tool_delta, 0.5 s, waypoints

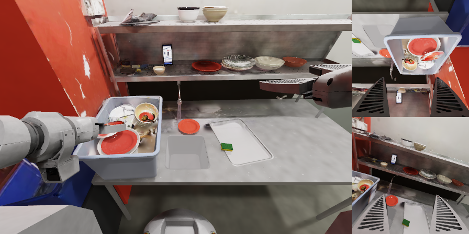R 288 151 348, -4 36 93, 95 -27 14, 119. L -237 323 346, 3 62 78, -100 3 1, 119. Base. Head 0 39. Camera 852, 0 63 78, 100 0 0

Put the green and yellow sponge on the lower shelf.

R500500500 L500500500 B525500498
